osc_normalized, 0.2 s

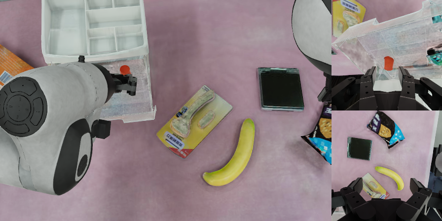R 329 -256 309, 0 -1 -100, -100 -1 0, 85. L 419 93 201, 58 -28 -77, 33 94 -9, 41. Camera 5 30 860, 45 -4 -89, -9 -100 0

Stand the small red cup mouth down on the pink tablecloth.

[0.000, 0.000, 0.000, 0.000, 0.000, 0.000, -1.00, 0.038, -0.017, -0.050, 0.000, 0.000, 0.000, 0.04]
